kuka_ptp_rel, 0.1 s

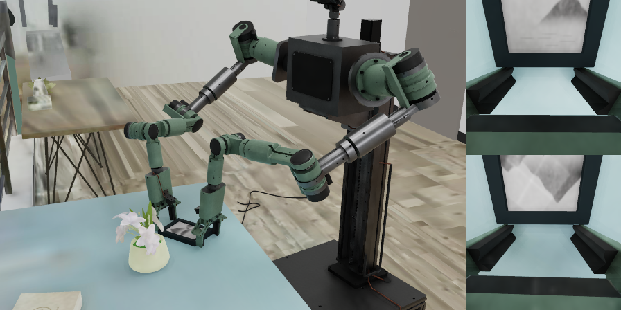R joints 150 -89 -105 -46 31 100 -88, 623 -137 7, -5 11 -99, 90 43 0, 75. L joints 25 94 -14 -67 -60 76 -17, 548 21 3, 6 -11 -99, -90 -43 0, 75. Torso joints 597. Base. Camera 1298 1365 857, -50 -80 -34, -85 53 0

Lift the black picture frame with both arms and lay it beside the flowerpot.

R: PTP_REL {A1 0.03, A2 0.20, A3 0.04, A4 0.17, A5 0.25, A6 -0.03, A7 -0.30}
L: PTP_REL {A1 0.18, A2 -0.34, A3 0.00, A4 -0.65, A5 0.14, A6 -0.04, A7 -0.40}
